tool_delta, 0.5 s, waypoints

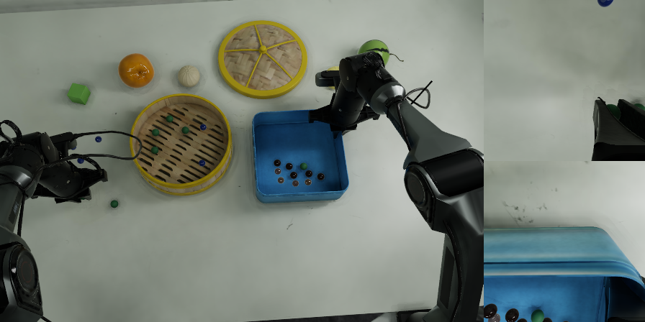R 205 830 381, 1 100 -8, 100 -1 5, 3. L -338 808 230, 1 100 -3, 97 -1 24, 15. Camera 855, -1 94 35, 100 1 0

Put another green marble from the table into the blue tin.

R500500500500500500497 L500521462500502500494
